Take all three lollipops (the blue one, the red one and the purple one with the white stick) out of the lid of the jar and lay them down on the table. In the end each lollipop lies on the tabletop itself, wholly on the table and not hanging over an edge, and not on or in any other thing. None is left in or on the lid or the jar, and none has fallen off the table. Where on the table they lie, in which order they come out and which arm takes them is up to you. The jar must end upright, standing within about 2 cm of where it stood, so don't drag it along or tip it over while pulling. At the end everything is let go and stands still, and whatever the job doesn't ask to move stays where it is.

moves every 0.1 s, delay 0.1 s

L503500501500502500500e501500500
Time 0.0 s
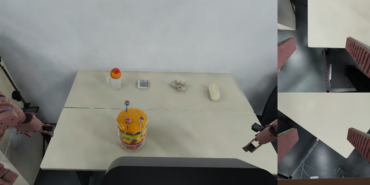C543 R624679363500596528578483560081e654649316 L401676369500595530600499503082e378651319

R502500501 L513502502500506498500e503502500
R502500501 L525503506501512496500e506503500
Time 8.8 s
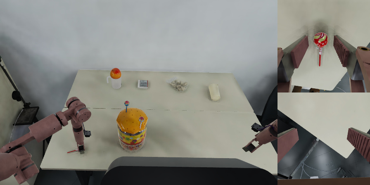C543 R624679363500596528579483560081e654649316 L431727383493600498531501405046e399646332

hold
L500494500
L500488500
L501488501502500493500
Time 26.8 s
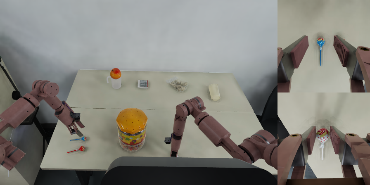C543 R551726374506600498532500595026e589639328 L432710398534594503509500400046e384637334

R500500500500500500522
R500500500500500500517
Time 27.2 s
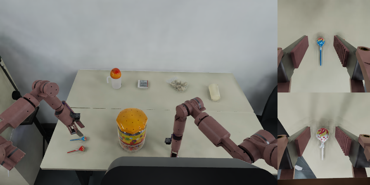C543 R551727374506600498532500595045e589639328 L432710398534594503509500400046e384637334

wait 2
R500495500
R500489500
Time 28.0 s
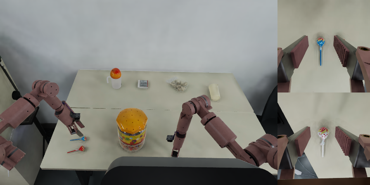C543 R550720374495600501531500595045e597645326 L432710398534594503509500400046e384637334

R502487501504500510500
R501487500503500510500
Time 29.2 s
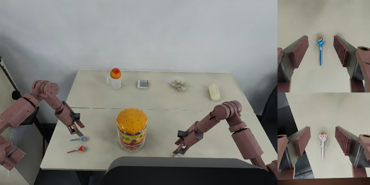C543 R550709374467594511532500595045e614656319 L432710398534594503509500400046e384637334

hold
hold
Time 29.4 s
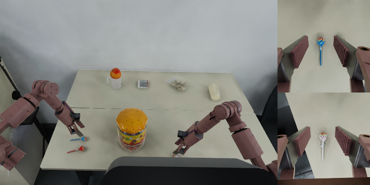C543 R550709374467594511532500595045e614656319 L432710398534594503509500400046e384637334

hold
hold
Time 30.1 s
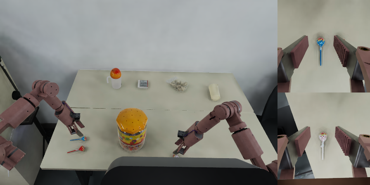C543 R550709374467594511532500595045e614656319 L432710398534594503509500400046e384637334

done
